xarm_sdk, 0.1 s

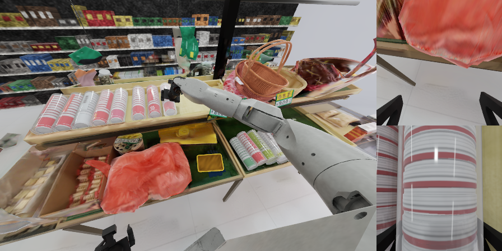R 861 -177 458, 67 15 -73, -17 -93 -34, 77. L 376 294 130, 78 6 -62, -2 -99 -12, 89. Base. Head -28 42. Camera 177 27 858, 65 -35 -67, -47 -88 0
right.set_servo_cartesian([860.7, -177.0, 458.3, -155.0, -36.3, -25.8])
right.set_gripper_position(731)
left.set_servo_cartesian([376.2, 293.9, 130.3, -168.7, -50.8, -10.0])
left.set_gripper_position(844)
base.move(0.0, 0.0, 0.0)
head.move(-28.0, 42.2)

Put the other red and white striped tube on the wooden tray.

right.set_servo_cartesian([860.6, -177.0, 458.2, -155.1, -36.3, -25.7])
right.set_gripper_position(850)
left.set_servo_cartesian([376.2, 293.9, 130.3, -168.7, -50.7, -10.0])
